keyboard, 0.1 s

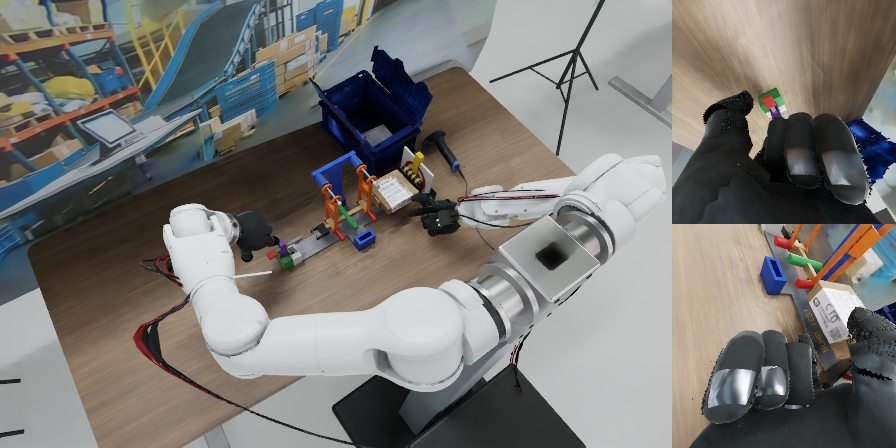R 215 1097 734, -90 3 44, -3 -100 1, 49, tips -27 -111 194, -21 -178 194, -19 -128 102, 4 -122 105, 16 -120 95. L -200 1041 581, -6 100 -7, 65 9 75, 41, tips -25 108 195, -25 164 199, -21 118 118, -1 114 120, 10 115 110. Camera 1187, 0 85 53, 100 0 0

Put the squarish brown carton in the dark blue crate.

R> a10 f1 w6 l1 z2 L> z3
